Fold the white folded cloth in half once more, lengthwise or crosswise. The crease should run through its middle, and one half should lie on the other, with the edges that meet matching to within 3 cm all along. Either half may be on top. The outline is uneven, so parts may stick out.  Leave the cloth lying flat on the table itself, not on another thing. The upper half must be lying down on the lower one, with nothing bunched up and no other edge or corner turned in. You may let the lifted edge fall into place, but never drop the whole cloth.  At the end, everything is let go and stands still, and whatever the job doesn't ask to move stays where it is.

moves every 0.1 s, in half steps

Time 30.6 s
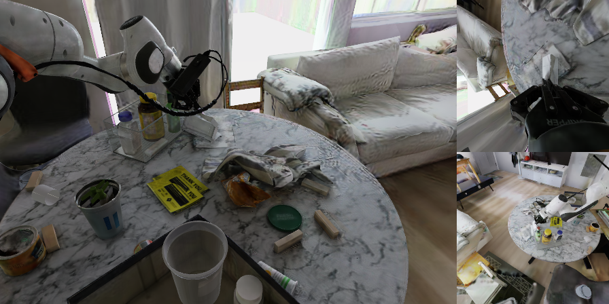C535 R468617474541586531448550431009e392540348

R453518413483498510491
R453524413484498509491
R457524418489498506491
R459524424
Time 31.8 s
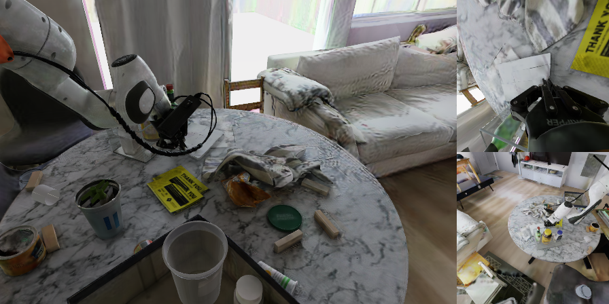C535 R457641449532592525445539426009e392525344

R481494471507500502491
R483486477505500504491
R485478483
R485476486
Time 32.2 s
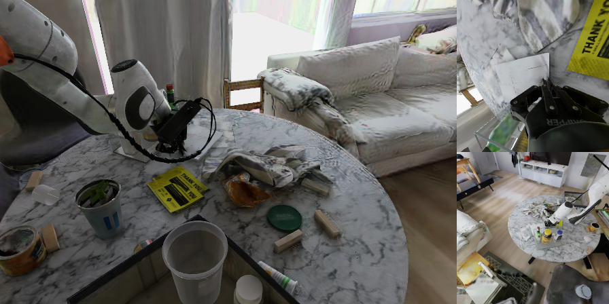C535 R457642448530592526445539426009e393524343

R487478485
R488478487
R488478487
R488476487
R488476487
R488476487
R488478487
R488478487
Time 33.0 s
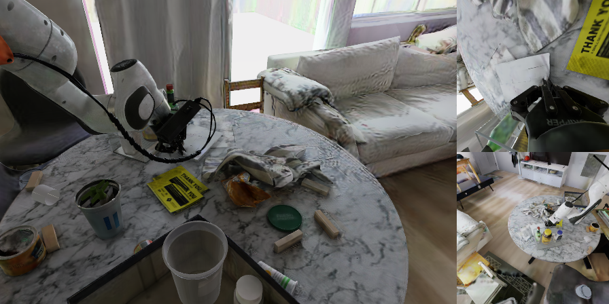C535 R456642448530592526444539426009e393524343

R489480488
R491484487
R492486489
R492488489
